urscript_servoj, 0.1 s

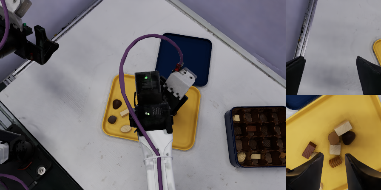R joints 48 139 128 -54 24 42, 404 72 81, 56 3 -83, 2 -100 -2, 36. L joints 28 58 52 -27 14 9, 293 421 223, 84 17 -51, 20 -98 0, 86. Camera 247 -6 762, 19 20 -96, 68 -73 -2
servoj([0.8317, 2.4229, 2.2352, -0.9349, 0.4117, 0.7274]) # right
rq_move(150) # right
servoj([0.4874, 1.0052, 0.9086, -0.4659, 0.2452, 0.1501]) # left
rq_move(0) # left

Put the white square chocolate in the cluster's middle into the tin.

servoj([0.8486, 2.4310, 2.2160, -0.9271, 0.4574, 0.7440]) # right
rq_move(148) # right
